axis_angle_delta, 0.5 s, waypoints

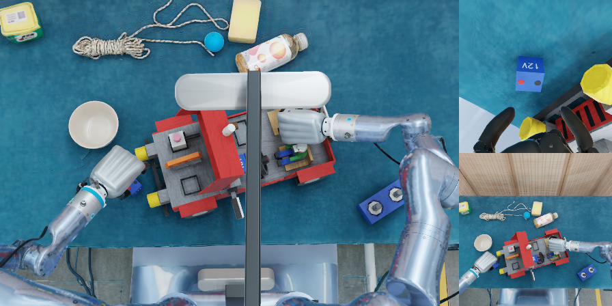R 450 -143 74, 21 -16 -96, -18 96 -20, 6, tips -26 101 103, -49 107 128, -53 87 95, -55 85 65, -70 83 53. L 301 231 73, -21 -33 -92, 81 -59 3, 48, tips 24 95 123, 45 131 140, 38 76 82, 48 75 63, 62 70 51. Camera 49 14 1346, 25 0 -97, 0 -100 0

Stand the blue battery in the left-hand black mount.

right position: 0.0 0.0 0.0; gripper: 0.0; index: 0.0 0.0 0.0
left position: -0.1 1.0 -2.1; rotation: 0.45 -0.09 -0.89 7.4; gripper: 5.5; thumb: 0.0 0.0 -0.1; little: 0.0 0.0 0.0
